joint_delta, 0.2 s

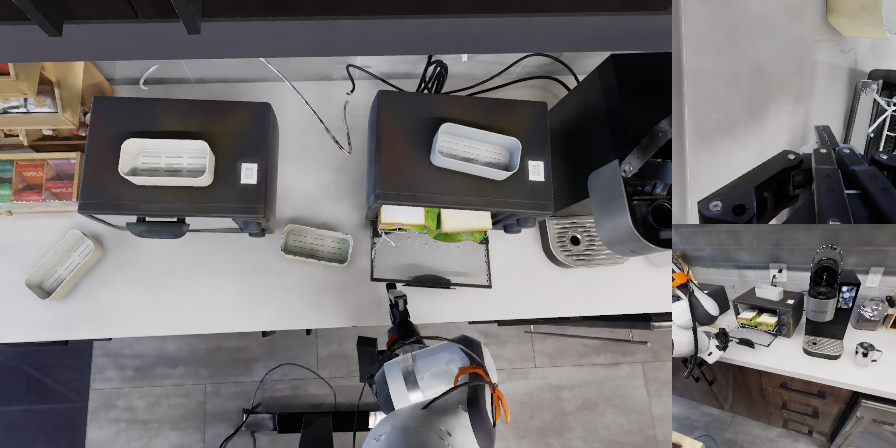R joints 1 22 -22 -144 142 135 -73, 509 -140 42, 79 10 -60, 60 10 80, 1. Camera 452 9 963, 21 -3 -98, 0 -100 3

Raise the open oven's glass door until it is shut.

R528422504531540599540499
